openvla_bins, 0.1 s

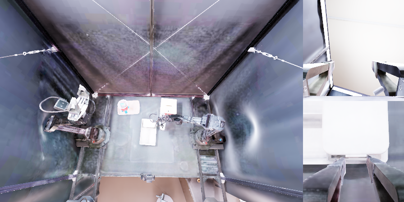R 45 204 1201, -53 32 79, 6 -91 41, 22. L -317 -33 566, 24 -61 -75, -7 76 -65, 64. Camera 1256, 1 -42 -91

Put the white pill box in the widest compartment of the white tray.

128 130 132 128 131 127 0 128 128 128 128 128 128 255
